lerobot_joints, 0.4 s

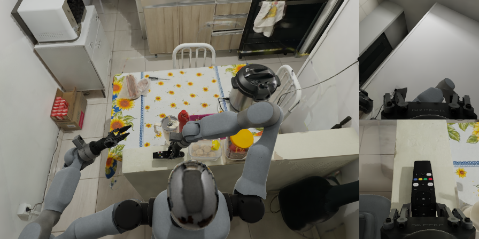R joints -125 -74 78 113 97 -25 -11, 348 84 46, 1 45 -89, 100 -1 0, 45. L joints 145 -17 -97 -110 -113 18 71, 346 240 379, 26 -90 35, -83 -3 55, 69. Camera -128 30 1229, 51 -2 -86, -7 -100 -2
{"right_j1.pos": -125.3, "right_j2.pos": -74.4, "right_j3.pos": 78.2, "right_j4.pos": 112.6, "right_j5.pos": 97.4, "right_j6.pos": -24.6, "right_j7.pos": -11.3, "right_grip.pos": 44, "left_j1.pos": 144.9, "left_j2.pos": -16.6, "left_j3.pos": -96.8, "left_j4.pos": -110.1, "left_j5.pos": -113.2, "left_j6.pos": 17.9, "left_j7.pos": 70.6, "left_grip.pos": 68}

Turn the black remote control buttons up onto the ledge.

{"right_j1.pos": -126.3, "right_j2.pos": -74.6, "right_j3.pos": 77.6, "right_j4.pos": 112.3, "right_j5.pos": 97.1, "right_j6.pos": -24.2, "right_j7.pos": -10.7, "right_grip.pos": 32, "left_j1.pos": 142.7, "left_j2.pos": -17.0, "left_j3.pos": -95.3, "left_j4.pos": -110.1, "left_j5.pos": -112.9, "left_j6.pos": 18.6, "left_j7.pos": 70.2, "left_grip.pos": 69}
